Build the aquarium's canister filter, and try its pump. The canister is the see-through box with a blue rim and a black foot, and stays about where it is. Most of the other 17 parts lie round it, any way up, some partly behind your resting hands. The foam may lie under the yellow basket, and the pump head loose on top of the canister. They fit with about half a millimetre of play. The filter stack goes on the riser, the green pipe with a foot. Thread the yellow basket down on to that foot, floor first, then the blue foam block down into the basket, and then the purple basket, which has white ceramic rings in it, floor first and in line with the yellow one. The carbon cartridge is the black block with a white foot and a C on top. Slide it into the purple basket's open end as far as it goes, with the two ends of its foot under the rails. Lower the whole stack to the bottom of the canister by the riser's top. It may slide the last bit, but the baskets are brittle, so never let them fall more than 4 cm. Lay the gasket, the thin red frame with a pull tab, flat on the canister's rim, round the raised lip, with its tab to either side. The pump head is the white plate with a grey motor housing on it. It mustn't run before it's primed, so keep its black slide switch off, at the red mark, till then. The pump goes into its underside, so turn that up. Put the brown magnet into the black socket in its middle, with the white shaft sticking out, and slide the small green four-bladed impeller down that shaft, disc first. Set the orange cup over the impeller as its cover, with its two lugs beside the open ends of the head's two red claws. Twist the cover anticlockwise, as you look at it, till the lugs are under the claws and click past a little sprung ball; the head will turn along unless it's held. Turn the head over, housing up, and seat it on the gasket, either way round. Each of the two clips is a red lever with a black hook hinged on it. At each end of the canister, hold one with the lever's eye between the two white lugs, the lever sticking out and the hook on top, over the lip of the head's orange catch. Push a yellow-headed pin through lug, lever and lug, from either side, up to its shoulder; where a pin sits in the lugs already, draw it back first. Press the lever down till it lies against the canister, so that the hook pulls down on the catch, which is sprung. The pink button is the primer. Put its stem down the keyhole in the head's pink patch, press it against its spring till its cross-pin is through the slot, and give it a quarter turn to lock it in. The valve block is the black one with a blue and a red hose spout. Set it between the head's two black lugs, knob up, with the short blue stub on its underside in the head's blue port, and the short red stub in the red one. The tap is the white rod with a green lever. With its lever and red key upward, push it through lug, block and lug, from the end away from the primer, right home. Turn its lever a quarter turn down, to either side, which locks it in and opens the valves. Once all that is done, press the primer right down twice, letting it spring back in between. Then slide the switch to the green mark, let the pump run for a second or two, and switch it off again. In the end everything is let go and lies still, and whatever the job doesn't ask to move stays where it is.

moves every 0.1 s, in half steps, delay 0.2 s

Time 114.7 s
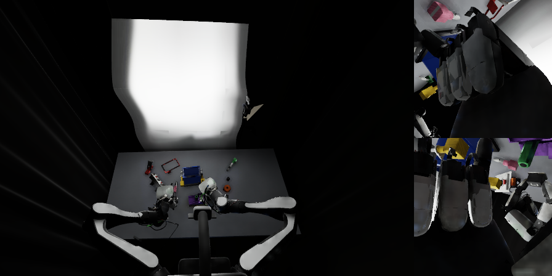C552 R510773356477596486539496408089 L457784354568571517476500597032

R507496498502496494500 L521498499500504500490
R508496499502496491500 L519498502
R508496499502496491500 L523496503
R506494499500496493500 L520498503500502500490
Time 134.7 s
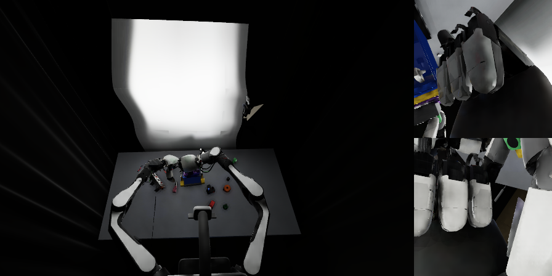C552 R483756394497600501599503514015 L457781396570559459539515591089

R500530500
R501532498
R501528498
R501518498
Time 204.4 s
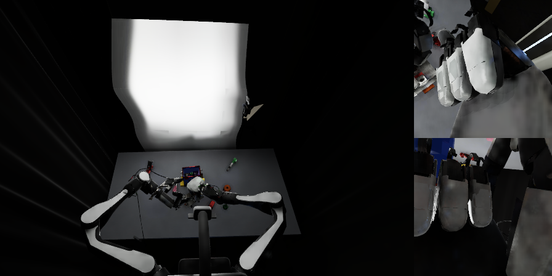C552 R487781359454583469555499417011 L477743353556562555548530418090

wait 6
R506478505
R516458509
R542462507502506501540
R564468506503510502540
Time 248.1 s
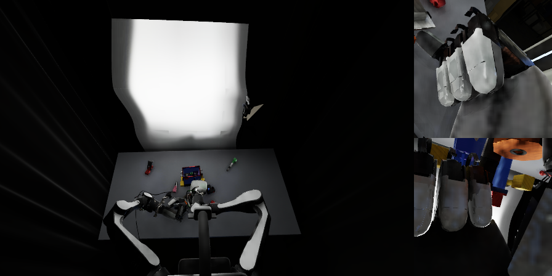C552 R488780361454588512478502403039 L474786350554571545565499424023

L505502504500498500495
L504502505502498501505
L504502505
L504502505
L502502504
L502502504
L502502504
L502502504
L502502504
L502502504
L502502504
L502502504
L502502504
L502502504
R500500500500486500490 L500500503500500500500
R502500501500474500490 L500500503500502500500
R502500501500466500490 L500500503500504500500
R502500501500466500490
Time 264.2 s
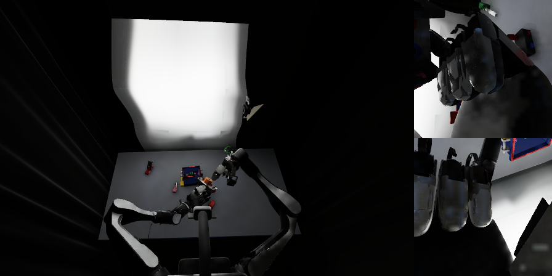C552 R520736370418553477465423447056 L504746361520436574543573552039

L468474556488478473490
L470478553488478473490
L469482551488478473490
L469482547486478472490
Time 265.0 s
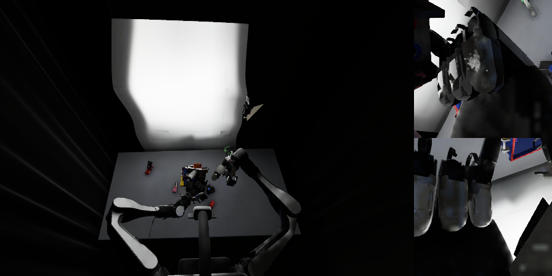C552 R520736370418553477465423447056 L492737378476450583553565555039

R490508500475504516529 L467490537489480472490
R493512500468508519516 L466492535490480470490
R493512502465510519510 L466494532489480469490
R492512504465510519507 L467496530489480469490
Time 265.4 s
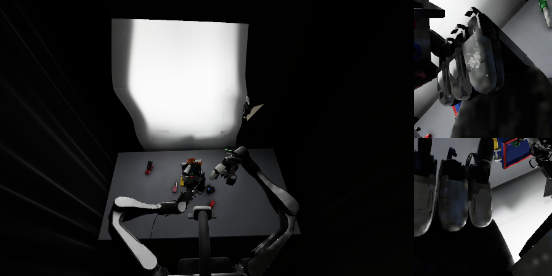C552 R517736368412539471474412460086 L484736387452467581559557558039

R494512505467510517505 L468498526490480470490
R492514504467510517500 L469498524490480470490
R492512504467510520500 L471502521490480470490
R492514504467510520500 L471502521491480468490
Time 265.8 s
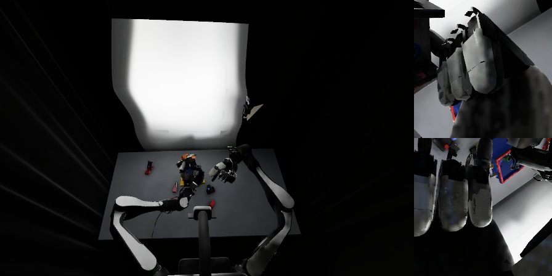C552 R515736368407521470485403478089 L477735392437483576561549562039

R494514505467510517500 L474504518491482468490
R492516504467510517500 L475504516491482468490
R496514502480506510500 L476504515491482468490
R502516501492502501500 L478506513493482467490
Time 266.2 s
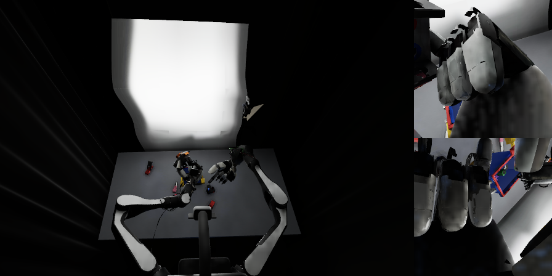C552 R513735369404500473500400500089 L471737395426504567562539567039

R503510500 L482508511494482468490
R503508500 L483508510493482470490
R503508500 L484510508491482468490
R504508498 L487508508493482467490
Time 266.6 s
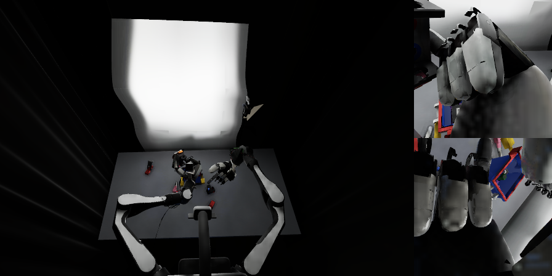C552 R512736369403495475504400506089 L465738398421526555561529574039

R503506500 L489510504494482468490
L492510504494482468490
L494512501494482468490
L496510502495482466490
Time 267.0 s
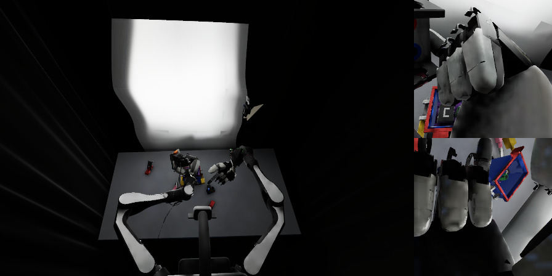C552 R512737369403495475503400507089 L462741399423549541556518581039

L500510500495484466490
L502510501495484466490
L504510498495484466490
L506510499494482468490
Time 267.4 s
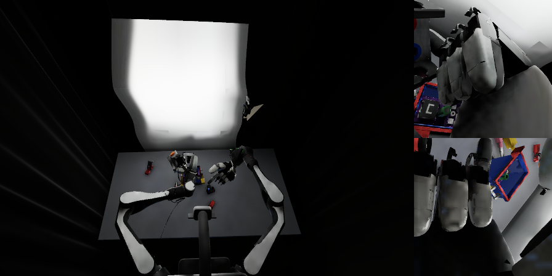C552 R512737369403495475503400507089 L461744398432566531549510587039

L510510497496482469490
L512508497497482468490
L516508495495484466490
L518506496495484466490
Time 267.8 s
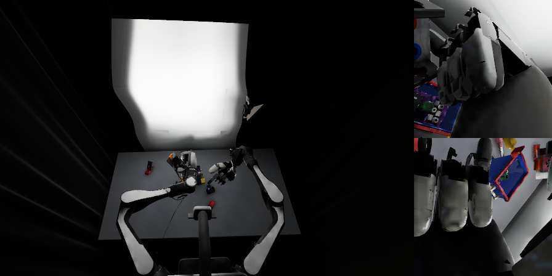C552 R512737369403495475503400507089 L461746398446582521538502592039

L518504496497482468490
L521504496497482468490
L524504495497482468490
L526502495497484465490
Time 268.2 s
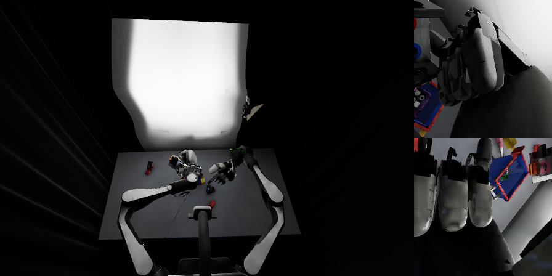C552 R512737369403495475503400507089 L464748396465593512526497597039

L528500496498484466490
L528498496497482468490
L530496497497482468490
L534496495495482466490
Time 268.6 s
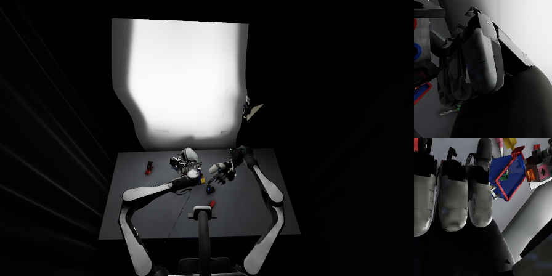C552 R512737369403495475503400507089 L468749395487599507512494599039

L535494497497482468490
L535494497497482468490
L535494497497484470490
L535494497497484470490
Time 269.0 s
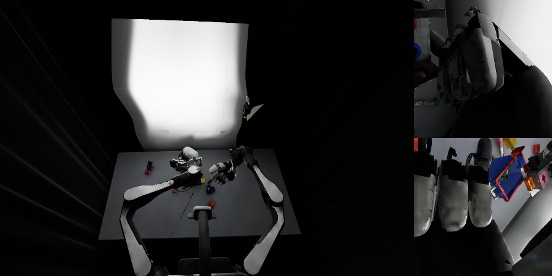C552 R512737369403495475503400507089 L474748394509599505497496600039

L524496498498490483490
L514508498498496493490
L510516500
L508518499
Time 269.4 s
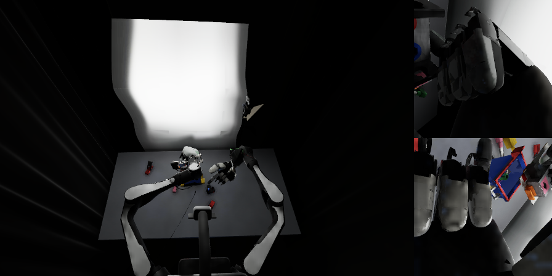C552 R512737369403495475503400507089 L478748394524597505487498599039

L507518500498500499490
L507516500
L509514502498500499490
L509516502
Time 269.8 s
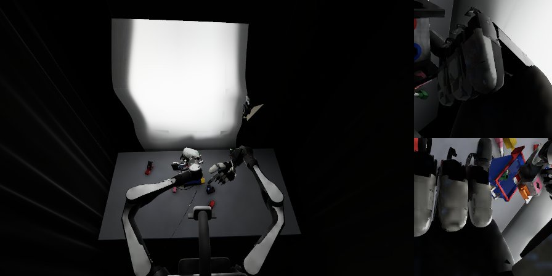C552 R512737369403495475503400507089 L479751393525597504485500599039

L509510502
L507504500
L506498502
L506498502
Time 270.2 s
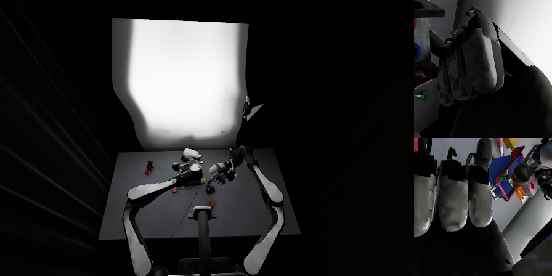C552 R512737369403495475503400507089 L479754393525597503484501599039

L504498501
L506498502
L504498501
L504498501
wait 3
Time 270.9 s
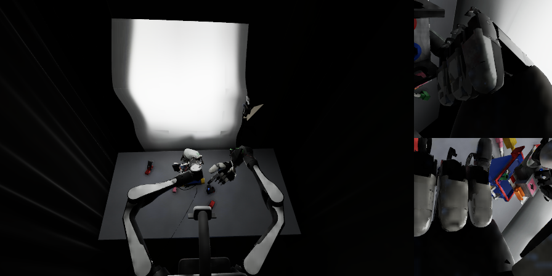C552 R512737369403495475503400507089 L480753394525597503485501599039

hold
L500506500497500500490
L498510499494500501490
L498516499493500500490
L500520500491500498490
L500520500493500500490
L500520500
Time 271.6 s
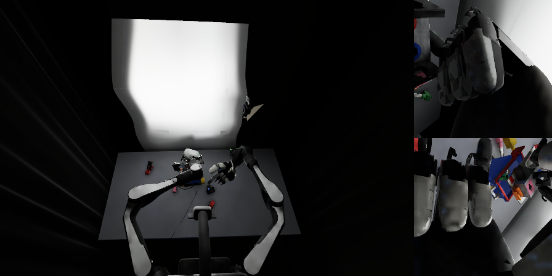C552 R512737369403495475503400507089 L480755394526597500485504599039

L500518500
L500520500
L500512500
L498506499
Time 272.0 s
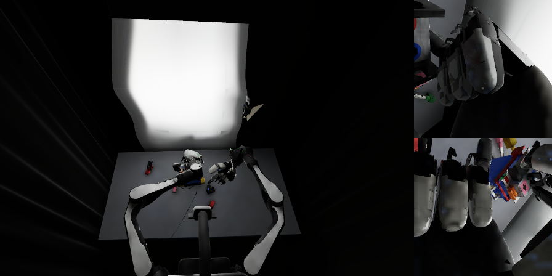C552 R512737369403495475503400507089 L480758394526597498485506599039

hold
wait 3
L497506500
L497508500
L498510499
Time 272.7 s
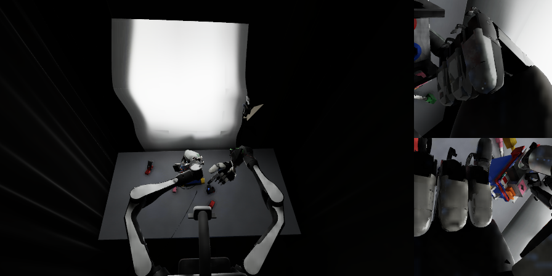C552 R512737369403495475503400507089 L480759394526597498485506599039

L500508500
L499508502
L499508502
L500508500
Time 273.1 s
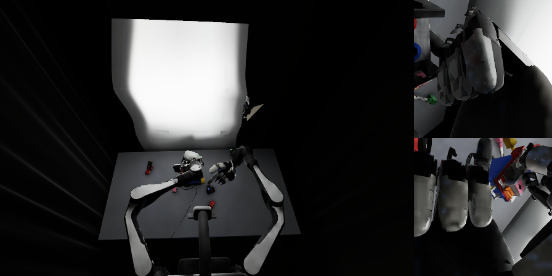C552 R512737369403495475503400507089 L480761394526597498485506599039

L499510502
L499510502
L497512500
L498508503
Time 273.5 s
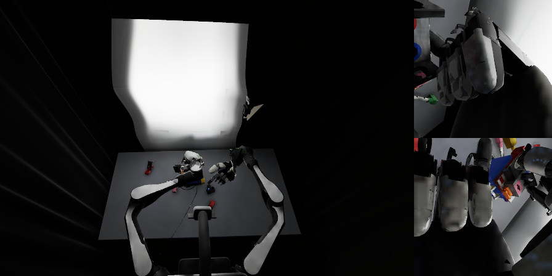C552 R512737369403495475503400507089 L481762394526597498486506599039

L496506502
L496506502
L496504502
L499504502
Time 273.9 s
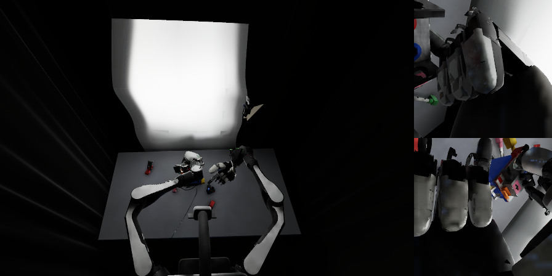C552 R512737369403495475503400507089 L480762394526597498485506599039

L499504502
L499504502
L496504502
L497504500
L499502502
L499502502501498498517
L499502502501498498517
L498502499500500500514
L500500497499500502508
L500500497498498499506
L500500497498498499505
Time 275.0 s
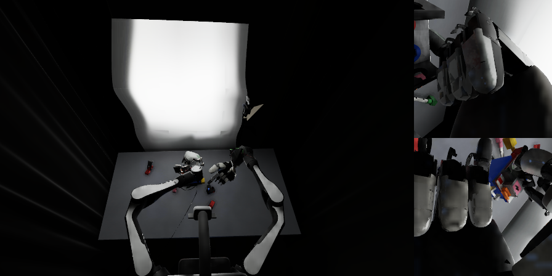C552 R512737369403495475503400507090 L481763395526596499486505599044

L500500497500500500505
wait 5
R504488501509498502500 L498486499
R512478501516498505500 L498474499
R522488504529496502500 L496454499498500499500
R531502509537494501500 L499438502
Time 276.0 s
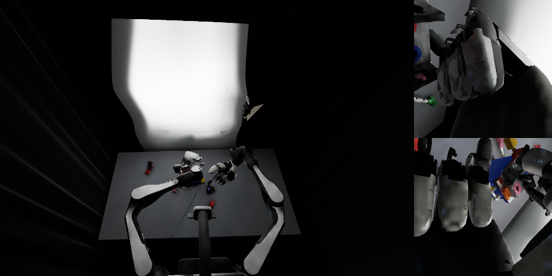C552 R513737368404496473503400504090 L479762394526597499484506599047

R537516508541492496500 L500456503
R537518508539494495500 L502482501
R535514507539492495500 L504498498
R535512507541492496500 L504498498
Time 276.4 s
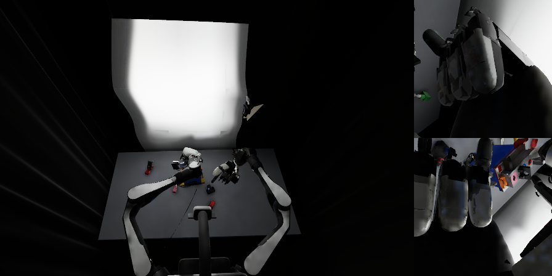C552 R518740369405505468501402482090 L479754395527596499485505599047

R534512508541490496500 L506498499
R534510508542490494500 L503498500
R532508507540490493500
R531504506539488495500
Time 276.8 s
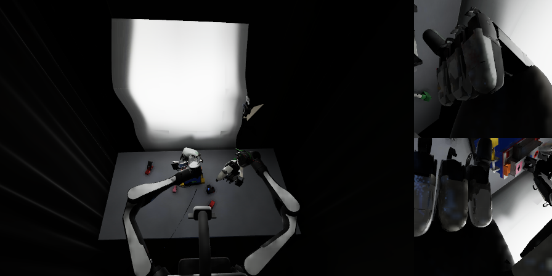C552 R526745371409521463498411454090 L479754394527596499485506599047

R528502506539488495500
R527500508539488495500
R525496507539488495500
R524494508539488495500
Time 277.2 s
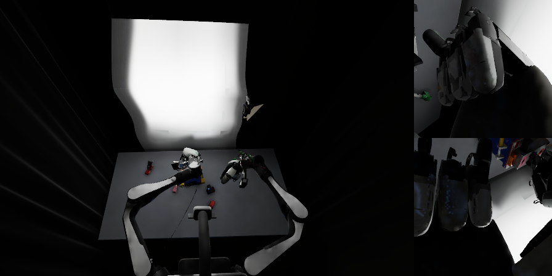C552 R531747371414534462498423436090 L479754394527596499485506599047

R522490507539488495500
R519488505540486493500
R518488503539486492500
R516490502536486492500
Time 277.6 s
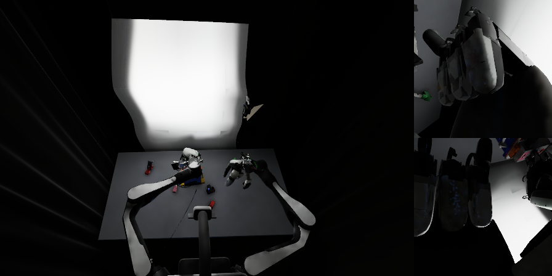C552 R536748372420548464501442419090 L479754394527596499485506599047

R513492502534484491500
R512494504536484489500
R508500503534482488500
R507508500532480484500
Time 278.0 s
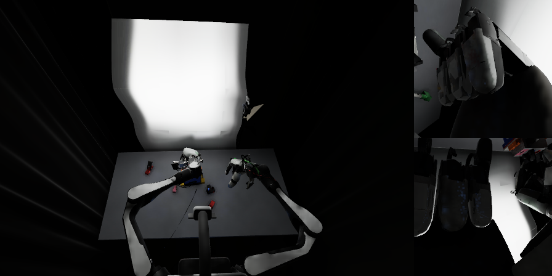C552 R539747373428562469508463407090 L479754394527596499485506599047

R506510499530480483500
R501510498529480485500
R498508496529478485500
R499508494528476483500
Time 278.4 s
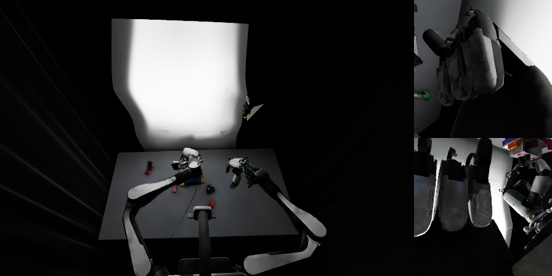C552 R541748375439576475518483403090 L479754394527596499485506599047

R493504492528476486500
R490502493528476486500
R488500489528474486500
R485498486527474488500
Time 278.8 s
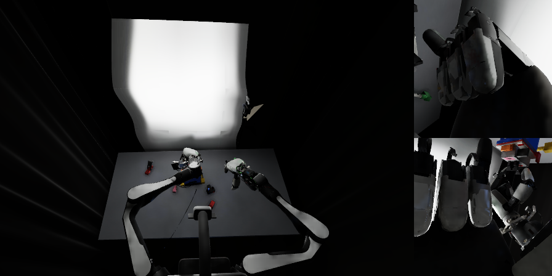C552 R540749374452586483532499405090 L479754394527596499485506599047

R482496484526474489500
R479494481527472488500
R476494479527472491500
R471492475526470492500
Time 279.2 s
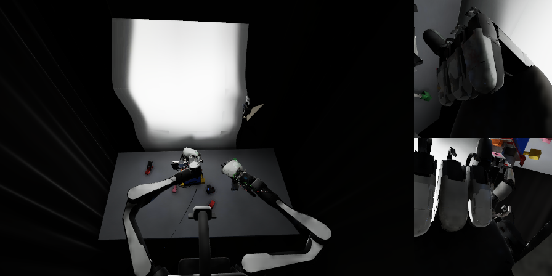C552 R538749373463593492549512414090 L479754394527596499485506599047

R469492471526470492500
R469490469526470492500
R464498468519472495500
R464506468516472495500
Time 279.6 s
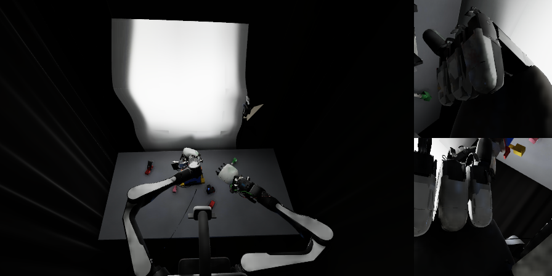C552 R532747368471595505568524431090 L479754394527596499485506599047

R472532481509476492500
R478554489500480490500
R485572496491486488500
R492580501488490489500
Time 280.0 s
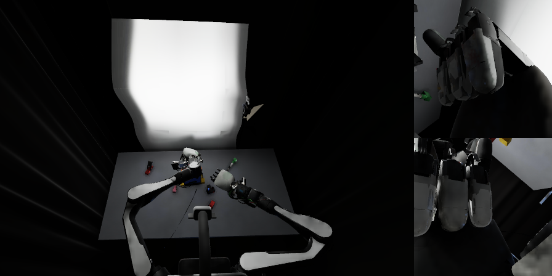C552 R527751364475596508579525444090 L479754394527596499485506599047

R490576503487492490500
R491578498487494490500
R492580497487494490500
R493580492486496492500
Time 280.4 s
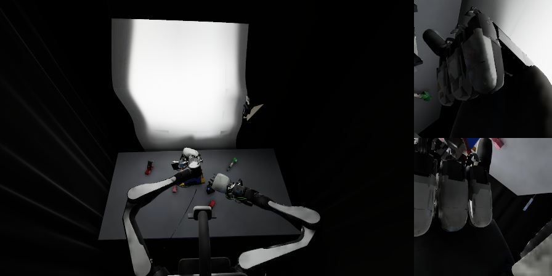C552 R527763365481598501583516447090 L479754394527596499485506599047

R494558495490496493500
R495548494491496496500
R495542494492498497500
R500542493494498495500
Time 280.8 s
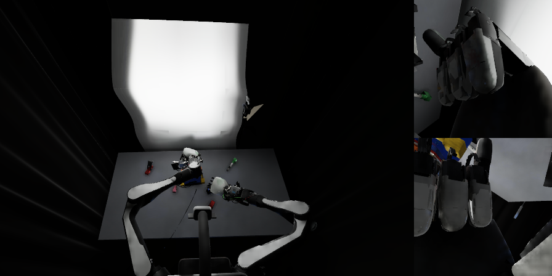C552 R526776364487599493585508448090 L479754394527596499485506599047

R497536490495498496500
R498528493
R496522495496500499500
R498518496
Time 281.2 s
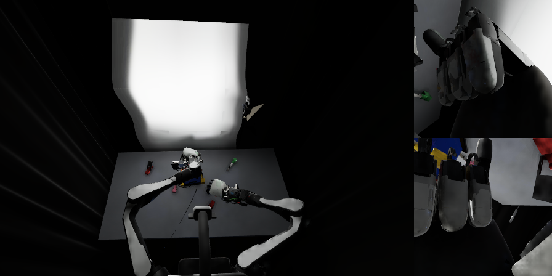C552 R527783363490599490586504449090 L479754394527596499485506599047

R498518496497498498500
R499518494
R498516496497498498500
R500512497
